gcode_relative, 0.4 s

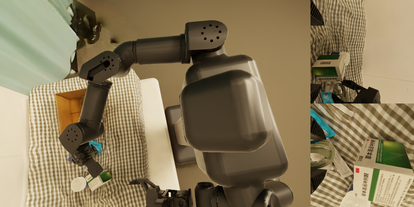R 547 49 75, 17 19 -97, 81 54 25, 52. L 366 229 177, 96 -15 -24, -15 -99 1, 94. Camera 208 31 953, -4 -22 -97, -99 17 0

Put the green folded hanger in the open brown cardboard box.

T1 G91 G1 X13.2 Y-46.4 Z74.3 A1.8 B-1.7 C-7.8 S36.3
